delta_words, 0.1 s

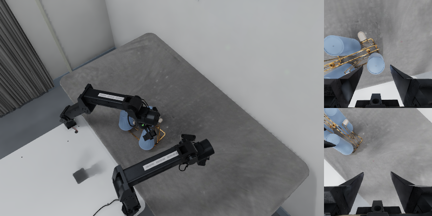R 106 1000 393, 3 93 37, 99 1 -11, 73. L -73 1055 548, 20 98 6, 43 -4 -90, 74. Camera 1224, 0 84 54, 100 0 0

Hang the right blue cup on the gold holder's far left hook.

R right 0 open 1 L left 1 down 32 away 1 tipaway 1 tipleft 4 close 1
